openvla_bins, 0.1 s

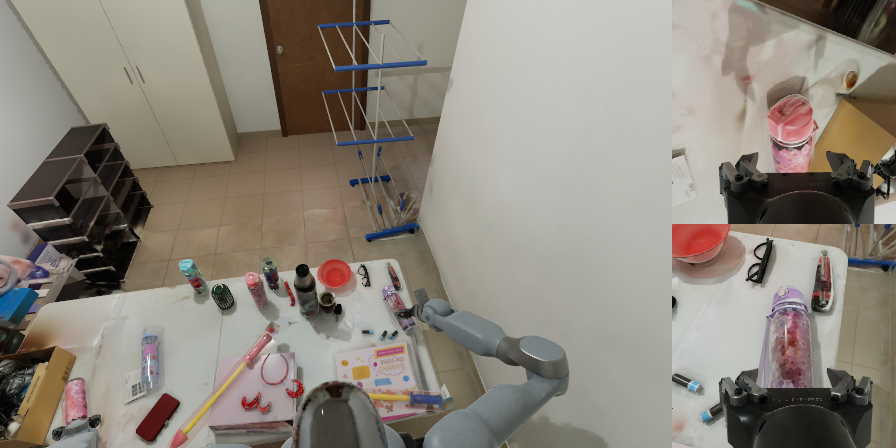R 297 373 1392, -17 22 96, 93 -28 23, 83. L -920 707 1144, -60 25 76, -77 5 -63, 83. Camera 1375, -3 -68 -73

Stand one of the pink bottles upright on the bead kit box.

128 128 128 128 128 128 209 124 130 134 127 128 128 210
